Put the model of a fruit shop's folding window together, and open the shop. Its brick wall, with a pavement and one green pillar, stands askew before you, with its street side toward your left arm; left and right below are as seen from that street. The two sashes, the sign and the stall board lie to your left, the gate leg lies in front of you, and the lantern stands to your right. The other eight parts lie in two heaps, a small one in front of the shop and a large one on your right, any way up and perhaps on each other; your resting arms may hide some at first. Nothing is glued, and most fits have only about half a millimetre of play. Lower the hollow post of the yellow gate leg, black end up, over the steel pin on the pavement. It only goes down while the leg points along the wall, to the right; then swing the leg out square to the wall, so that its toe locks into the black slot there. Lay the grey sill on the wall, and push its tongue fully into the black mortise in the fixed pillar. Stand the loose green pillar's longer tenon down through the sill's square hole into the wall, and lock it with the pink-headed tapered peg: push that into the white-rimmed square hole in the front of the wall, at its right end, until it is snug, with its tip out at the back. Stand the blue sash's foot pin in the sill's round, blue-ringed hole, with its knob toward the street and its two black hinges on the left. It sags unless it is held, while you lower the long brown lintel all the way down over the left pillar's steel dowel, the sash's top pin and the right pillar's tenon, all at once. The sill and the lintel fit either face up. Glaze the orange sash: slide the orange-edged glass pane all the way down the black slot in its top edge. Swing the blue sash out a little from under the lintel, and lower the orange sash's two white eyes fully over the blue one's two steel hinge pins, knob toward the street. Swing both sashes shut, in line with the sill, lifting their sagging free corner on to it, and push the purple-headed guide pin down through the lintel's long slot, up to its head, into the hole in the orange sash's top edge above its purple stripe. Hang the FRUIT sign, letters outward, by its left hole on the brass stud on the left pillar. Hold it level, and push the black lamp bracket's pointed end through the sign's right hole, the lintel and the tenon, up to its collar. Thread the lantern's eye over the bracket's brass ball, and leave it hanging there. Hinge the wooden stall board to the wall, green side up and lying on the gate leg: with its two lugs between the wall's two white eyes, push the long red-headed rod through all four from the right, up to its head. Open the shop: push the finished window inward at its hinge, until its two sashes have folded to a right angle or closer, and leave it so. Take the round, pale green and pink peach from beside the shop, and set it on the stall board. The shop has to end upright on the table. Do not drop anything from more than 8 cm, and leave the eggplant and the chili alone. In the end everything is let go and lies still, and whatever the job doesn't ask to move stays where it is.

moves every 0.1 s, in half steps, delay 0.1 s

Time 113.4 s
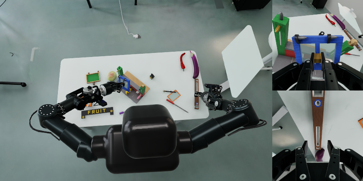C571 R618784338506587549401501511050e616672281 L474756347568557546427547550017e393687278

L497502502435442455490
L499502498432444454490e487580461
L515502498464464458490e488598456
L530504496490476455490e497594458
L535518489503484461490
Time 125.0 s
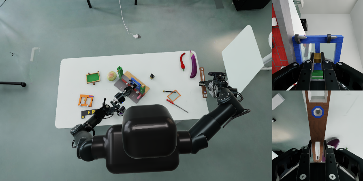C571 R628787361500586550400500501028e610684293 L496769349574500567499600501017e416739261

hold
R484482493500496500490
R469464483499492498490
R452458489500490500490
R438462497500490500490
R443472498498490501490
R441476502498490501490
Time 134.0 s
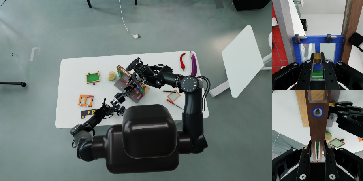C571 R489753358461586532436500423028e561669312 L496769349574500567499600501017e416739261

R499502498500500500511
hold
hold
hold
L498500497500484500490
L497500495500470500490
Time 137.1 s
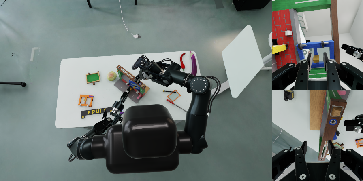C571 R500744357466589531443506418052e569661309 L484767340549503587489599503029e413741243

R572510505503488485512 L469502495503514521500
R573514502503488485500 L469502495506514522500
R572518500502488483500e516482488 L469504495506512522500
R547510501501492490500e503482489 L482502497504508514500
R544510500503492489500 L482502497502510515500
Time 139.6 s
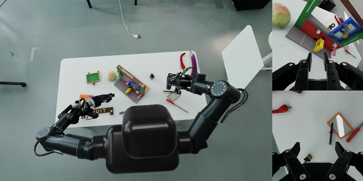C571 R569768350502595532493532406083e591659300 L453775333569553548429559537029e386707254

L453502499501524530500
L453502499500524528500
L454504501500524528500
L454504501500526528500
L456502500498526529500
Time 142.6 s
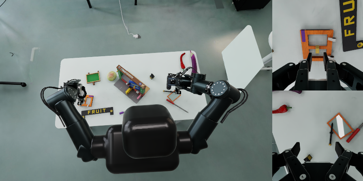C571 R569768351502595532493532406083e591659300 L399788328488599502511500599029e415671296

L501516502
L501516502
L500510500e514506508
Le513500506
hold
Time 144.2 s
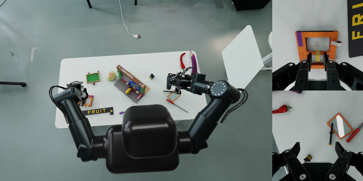C571 R569768351502595532493532406083e591659300 L398798329486599502511500599029e418680299

L501506497499500498470
L502502499501500497470
L500500500500500500483e506500503
L499500498500500500490e509500504
L501500497500500500490
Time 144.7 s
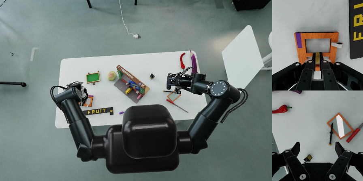C571 R569768351502595532493532406083e591659300 L398799329487599502511500599011e418681300

L502500499500500500490
hold
hold
hold
hold
hold
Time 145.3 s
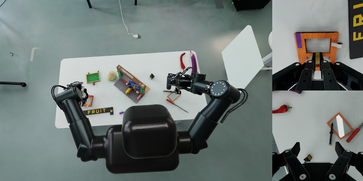C571 R569768351502595532493532406083e591659300 L398799329487599502511500599011e419680300

hold
L504474500501500497490
L509446499502500496490
L519436501508500491490
L532440500511500482490
L549450497516500475490
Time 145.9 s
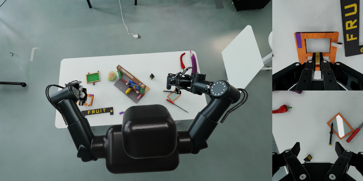C571 R569768351502595532493532406083e591659300 L401791328491599504512497599011e418672298

L557458499518500471490
L536476495510500481490
L536476498512500481490
L555470499516502472490
L539476496511500480490
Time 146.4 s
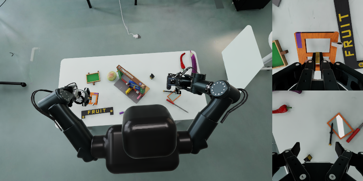C571 R569768351502595532493532406083e591659300 L413782328511598516511483598011e411663291

L538476499511500480490
L555468499516502472490
L538478499511500480490e469498470
L538478499511500480490e468502468
L552470498516500472490
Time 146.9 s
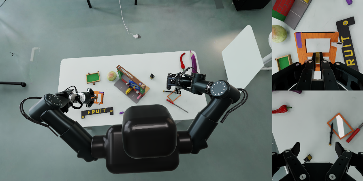C571 R569768351502595532493532406083e591659300 L426775327533590528508468595011e404660283

L536478495511500480490
L537478497510500481490
L556470498516502472490
L539478496511500480490
L535480493510500481490
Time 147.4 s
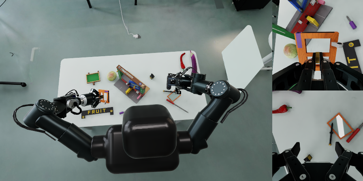C571 R569768351502595532493532406083e591659300 L438768327552577537501456590011e398662278

L554470497515502473490
L539480496509500479490
L538482494510500481490
L554472494516502472490
L541480490510502478490
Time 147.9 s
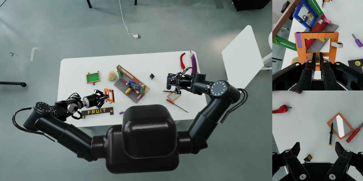C571 R569768351502595532493532406083e591659300 L450761326567560545493446584011e395666276

L538484490510500481490
L553474492515500473490
L542482489509502479490
L544486488508502482490e486538492
L558474489513502474490e483552491
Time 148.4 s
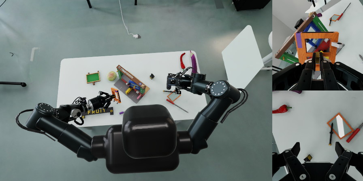C571 R569768351502595532493532406083e591659300 L462755325577540549483440578011e393673276

L540482489509500479490
L540486486509500479490
L559478487515502473490
L549486485510504481490e494556494
L547488485508502482490e490562483
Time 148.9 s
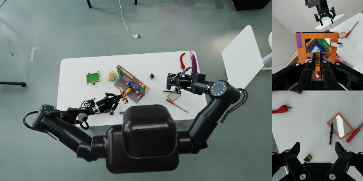C571 R569768351502595532493532406083e591659300 L474749322584518551471436571011e392684277

L550480487513500474490
L547486485509502479490
L543490487508500482490
L546486487511500480490e505578469
L542490485509500479490e511576471
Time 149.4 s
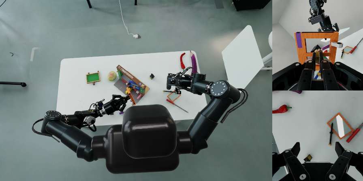C571 R569768351502595532493532406083e591659300 L487743319587495549460435564011e392701273

L525498490503500489490
L521496492502500492490
L522492494506500490490e510538481
L521494492504500491490e509542476
L516500495503500494490
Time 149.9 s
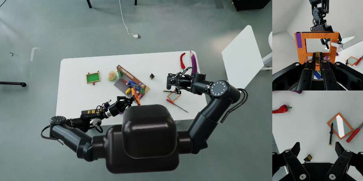C571 R569768351502595532493532406083e591659300 L495741316586483548453436561011e394714269

L514500496504500495490
L512496497503500494490
L511496496e506532471
L513496495501500495490e507536464
L505500497
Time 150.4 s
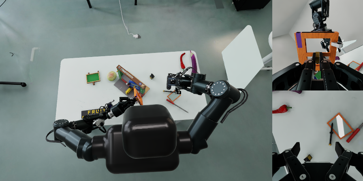C571 R569768351502595532493532406083e591659300 L498739315585477547450437560011e396720265

L503502498
hold
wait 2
R505508501492488502500
R513516502482474506500
R521518504479472508500
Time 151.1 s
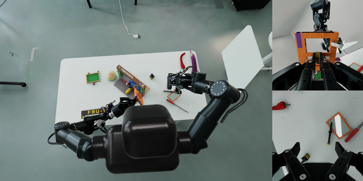C571 R569769350498596528500528404083e591659301 L499739315585476547449438560011e397722263

R520518507479472508500
R520520507482472508500
R521524504483470507500
R522528499485470506500
R520532495484468505500e474536527
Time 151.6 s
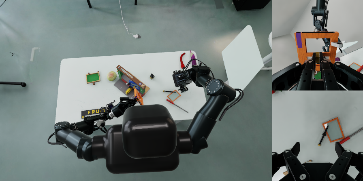C571 R573773351485598510523513404083e590665304 L499740315585476547449438560011e397722263

R521538488487466501500e465536527
R523544484491464496500
R522550478494468494500
R519550477496472493500
R511532482497482495500e471516514
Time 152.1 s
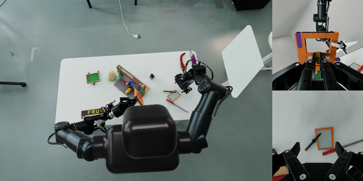C571 R578784348485599495554503416083e585675309 L499740315585476547449438560011e397722263

R506526490498490497500e469512514
R505526493498490497500
R504526491498492497500
R505520493499494498500
R502516496
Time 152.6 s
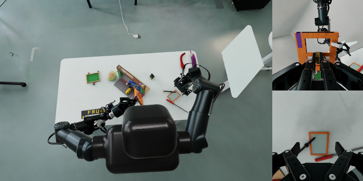C571 R579791345489599492562500421083e580680312 L499739315585476547449438560011e397722263

R503516498e482510506
R502516499e481510507
R502514499
R499514498501500497500
R499512498
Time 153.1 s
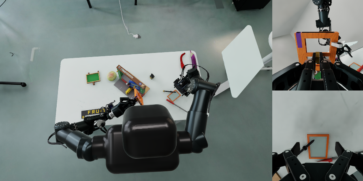C571 R580795345489599492563500422083e578682313 L499739315585476547449438560011e397722263

R499506498
hold
hold
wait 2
R501512497
R501524497
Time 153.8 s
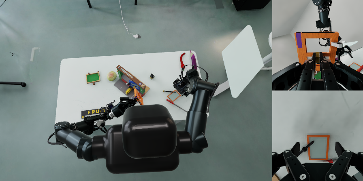C571 R580796345490599492563500422083e577684313 L499739315585476547449438560011e397722263

R501526497
R497520499
R496516500
R497512502
R498512501
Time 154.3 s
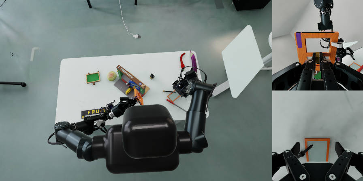C571 R580801344490599492563499422083e577688313 L499739315585476547449438560011e397722263

R497512499
R496514498
R496510500
R497506502499500503460
R497502502499500503460
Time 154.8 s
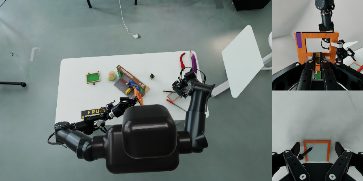C571 R580804344490599492563499422083e576691313 L499739315585476547449438560011e397722263

R500500500500500500460
R499500498500500500460
R499500498500500500460
R500500500500500500460
hold
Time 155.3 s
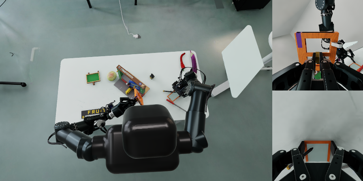C571 R580804344490599491563500422062e577691313 L499739315585476547449438560011e397722263

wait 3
R503498498
R508496498
R528496496
R544498493
R534500494
R513460499
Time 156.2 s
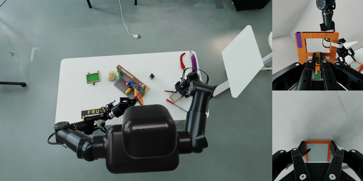C571 R585804343490599491563500422062e579690312 L499739315585476547449438560011e397722263

R502418503
R502438508
R501478506
hold
hold
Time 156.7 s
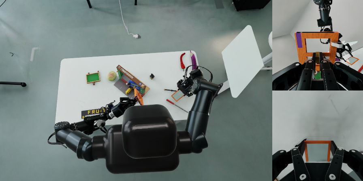C571 R585794343489599491563500422062e580681312 L499739315585476547449438560011e397722263

hold
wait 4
R489488502504506514490
R479476500505514529490
R478470501506518534490
R476470502507520533490
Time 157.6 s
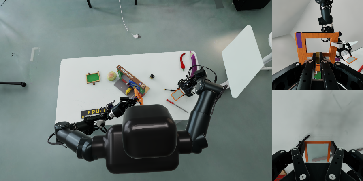C571 R584792343479598494559507420062e584680310 L499739315585476547449438560011e397722263

R472470504509522532490
R473468502509522532490
R471464503508524530490
R470464501507526528490
R465458504508530526490
